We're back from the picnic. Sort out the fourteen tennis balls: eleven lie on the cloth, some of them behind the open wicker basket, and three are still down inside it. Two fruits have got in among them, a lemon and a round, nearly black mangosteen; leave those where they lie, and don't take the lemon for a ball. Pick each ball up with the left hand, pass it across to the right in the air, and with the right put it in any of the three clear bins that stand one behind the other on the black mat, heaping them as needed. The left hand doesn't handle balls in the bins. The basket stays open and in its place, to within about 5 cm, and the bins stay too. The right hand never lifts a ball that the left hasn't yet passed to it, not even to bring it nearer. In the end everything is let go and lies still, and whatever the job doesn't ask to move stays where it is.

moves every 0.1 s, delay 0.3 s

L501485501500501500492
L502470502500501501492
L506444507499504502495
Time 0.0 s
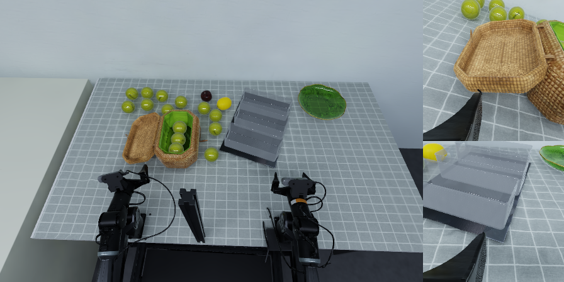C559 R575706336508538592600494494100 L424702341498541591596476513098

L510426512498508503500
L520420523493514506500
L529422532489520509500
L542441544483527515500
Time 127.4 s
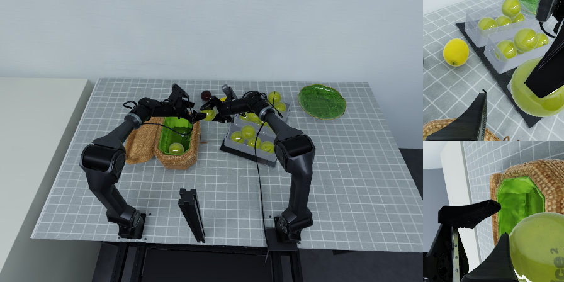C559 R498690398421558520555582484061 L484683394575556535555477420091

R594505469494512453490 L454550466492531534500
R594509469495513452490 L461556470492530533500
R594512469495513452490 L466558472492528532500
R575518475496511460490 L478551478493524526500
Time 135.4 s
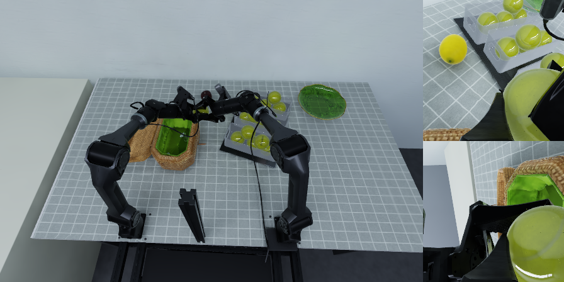C559 R484689398416552518550586486062 L493688398575554537557474422067

R514497499 L488495495
R527497500 L476488490
R552496503502501493490 L454478479502493505500
R572495507502503487490 L434475471503486510500
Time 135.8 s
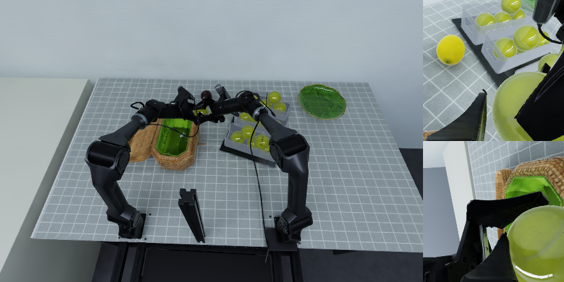C559 R485690398417552518550585484062 L494687397576553537556473422091

R585495510502506477490 L421477467506477516500
R591498512501508471490 L415480469508471519500
R593499514501510465490 L426488477507473518500
R594498515501511461490 L438493485506477515500
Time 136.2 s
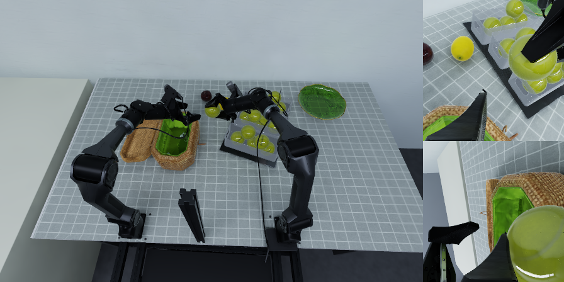C559 R504688401424561523558580484062 L477676389569556547565481426091

R595499516502513458490 L461500493503486509500
R597500517502514457490 L478504498501492505500
R596503518502514458490 L488506502500495502500
R595508518501514459490 L491506503500496502500
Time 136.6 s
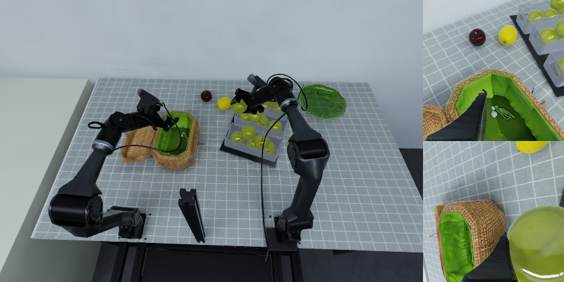C559 R533688406457585530583551477062 L458670382546560566582499443091

R575517514500511466490 L492506503500497502500
R557521510500509473490 L493505503500497502500
R534515505500505484490 L494504502
R518509502500503492490 L496503502
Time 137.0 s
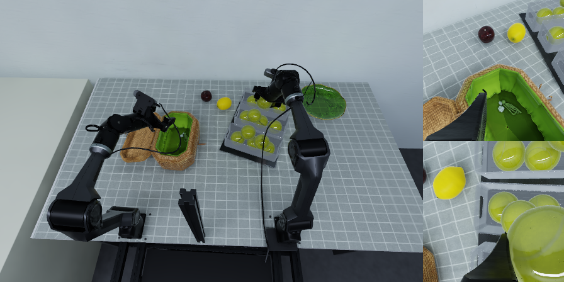C559 R562690412500594535593513465062 L457671382544560566583500445091

R508505500500501496490 L498502501
R506504499
R506504499
R505503499
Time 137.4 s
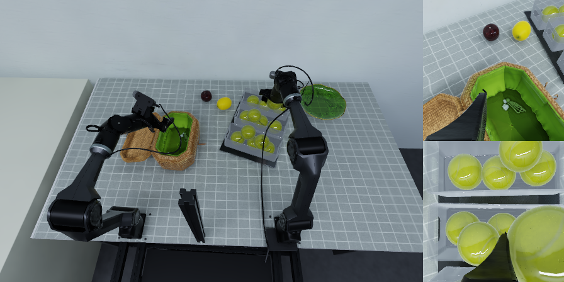C559 R569693413513593535592502462062 L455672383542561567584501446091

R504501499
R503500499
hold
hold
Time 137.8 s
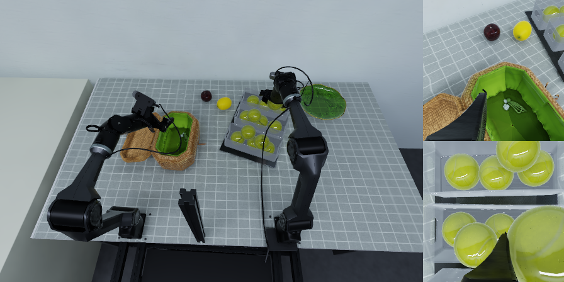C559 R570694413514593534592500462062 L455672383542561567585501447091

hold
hold
R500509500
R500519499
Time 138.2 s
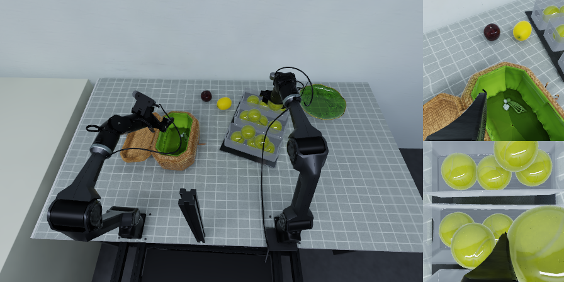C559 R570694413515593534592499462062 L455672383542561567585501447091

R500535500
R499544501
R499541502
R500534502
R500526502
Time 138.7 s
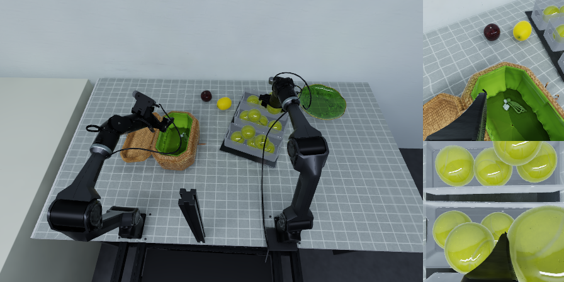C559 R570705412515593534592499462062 L455672383542561567585501447091

R500521502
R500514501
R500509501
R500506500499500500517
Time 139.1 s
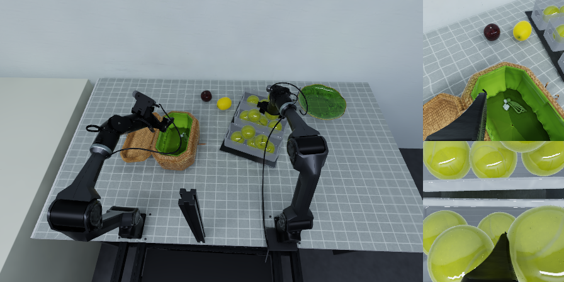C559 R570713412515592535592500462062 L455672383542561567585501447091

R500505500499500500517
R500505500499500500514
R501505500
R501495499
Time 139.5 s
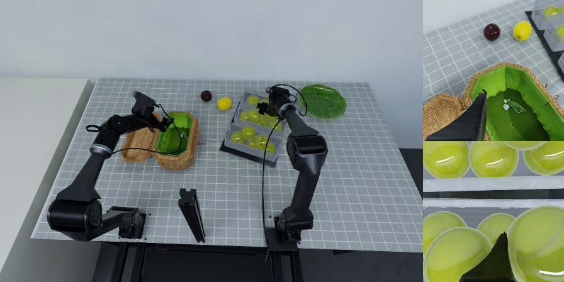C559 R570713413515592536592500462076 L455672383542561567585501447091

R501484499
R499462494503493500500
R496443489508485500500
R492434481514475500500
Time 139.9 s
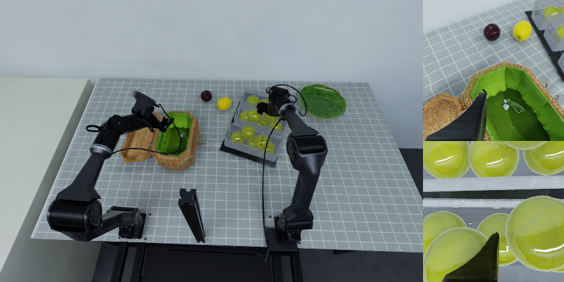C559 R570712412515592535593499462077 L455672383542561567585501447091

R489436473517469500500
R487447471518467500500
R486453473518468500500
R488463477515474500514
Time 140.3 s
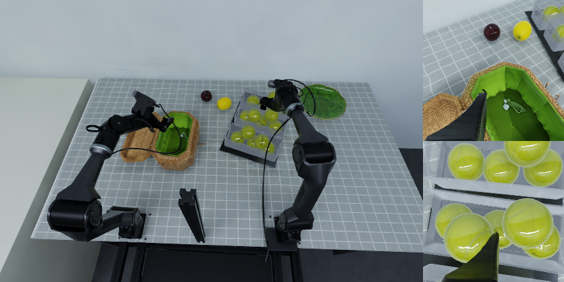C559 R569692406505586551599502488077 L455672383542561567585501447091

R489469481513479500514
R492481488508488501508
R495489494504494501500
R497495498502498501500
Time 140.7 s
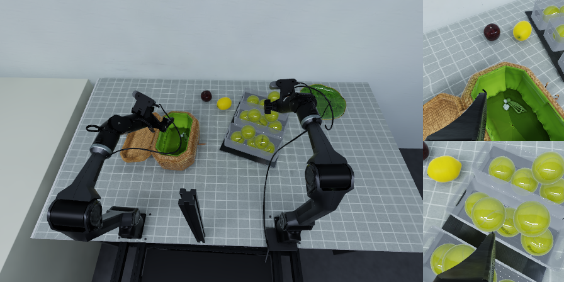C559 R565680399490577562599500516091 L455672383542561567585501447091

R498497499
R498497499
R498496500
R498496500
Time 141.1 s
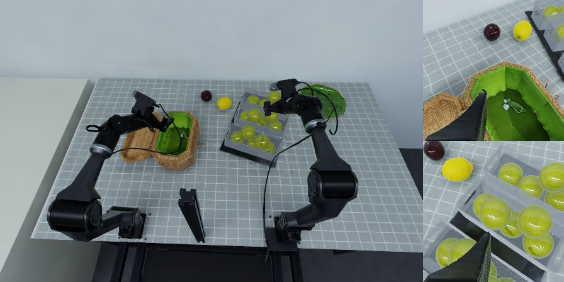C559 R565679398488576563598500519091 L455672383542561567585501447091

R499498500
hold
hold
hold
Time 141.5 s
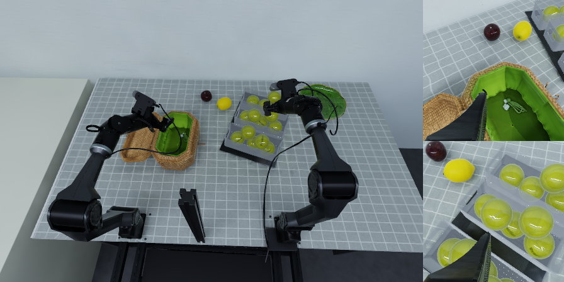C559 R564678398487576564598501519091 L455672383542561567585501447091

hold
hold
hold
hold
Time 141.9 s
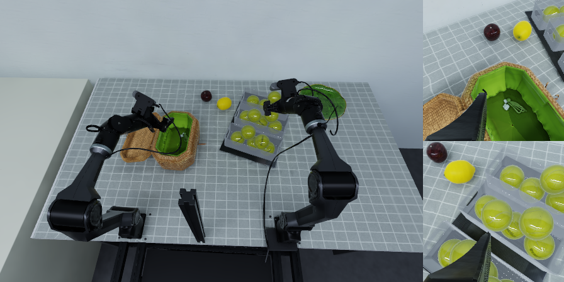C559 R564678398487575564598501519091 L455672383542561567585501447091

hold
hold
hold
hold
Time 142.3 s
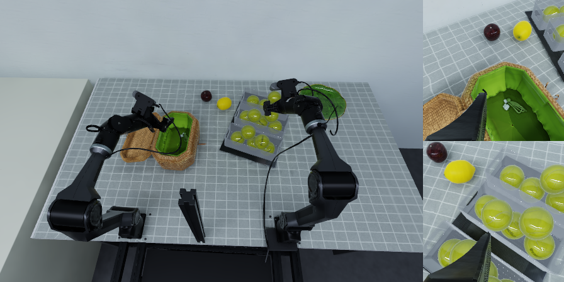C559 R564678398487576564598501519091 L455672383542561567585501447091

hold
hold
hold
hold
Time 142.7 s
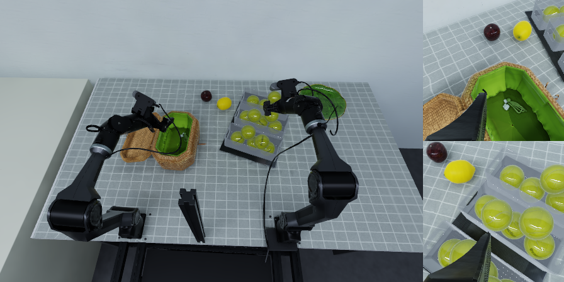C559 R564678398487576564598501519091 L455672383542561567585501447091

done
